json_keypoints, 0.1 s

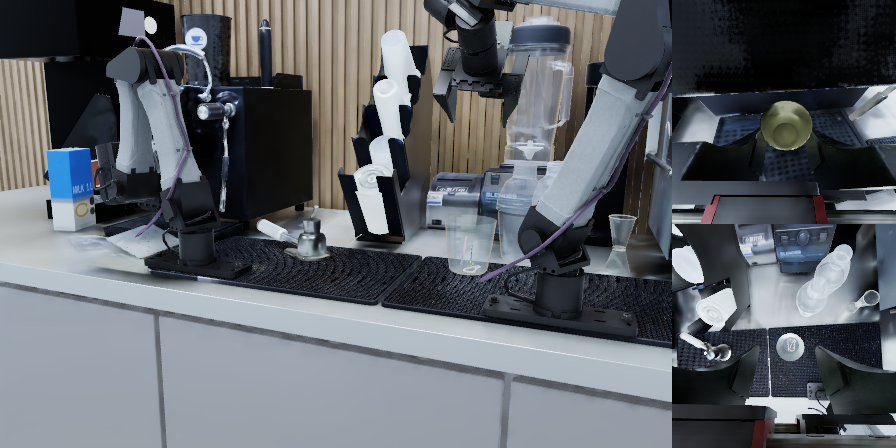R 198 -151 288, 78 3 -63, -3 -100 -9, 86. L 256 562 79, 99 -9 -5, -10 -100 -1, 53. Camera -831 -329 306, 90 39 -21, 40 -92 0
{"right": {"points": [104.6, -154.4, 362.7, 199.9, -97.9, 292.2, 196.5, -203.9, 283.1]}, "left": {"points": [137.2, 573.4, 85.1, 253.0, 525.7, 78.3, 259.9, 598.5, 79.1]}}

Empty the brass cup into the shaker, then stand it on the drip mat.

{"right": {"points": [104.5, -154.5, 362.8, 199.8, -97.8, 292.4, 196.3, -204.4, 283.1]}, "left": {"points": [142.1, 569.8, 75.0, 260.6, 545.8, 68.6, 262.8, 578.1, 69.3]}}
